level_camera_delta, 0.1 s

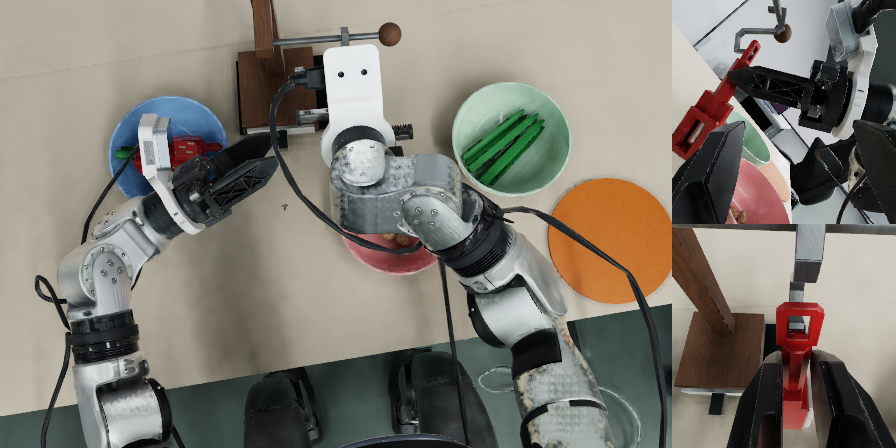R 12 675 266, -7 61 79, 100 -1 9, 15. L -65 654 196, 86 -24 46, 10 -79 -61, 60. Camera 816, 0 98 19, 100 0 0

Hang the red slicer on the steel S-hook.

R499503503500500500485 L500500500500500500500
